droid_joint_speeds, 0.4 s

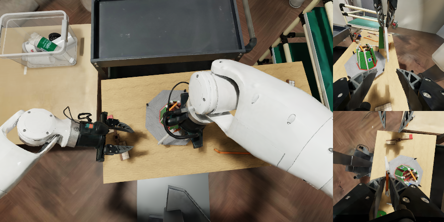R joints 48 -77 -55 -92 81 20 58, 393 -30 286, -13 21 -97, 98 17 -9, 6. L joints -28 -27 52 -96 -74 -2 -61, 373 140 239, -10 -82 -57, -99 0 17, 45. Camera 308 22 861, 24 -1 -97, -4 -100 0

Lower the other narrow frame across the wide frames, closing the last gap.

[-0.05, -0.10, 0.02, 0.23, -0.53, -0.45, 0.24, 1.00, -0.08, 0.19, 0.00, 0.15, 0.38, -0.10, -0.19, 0.40]
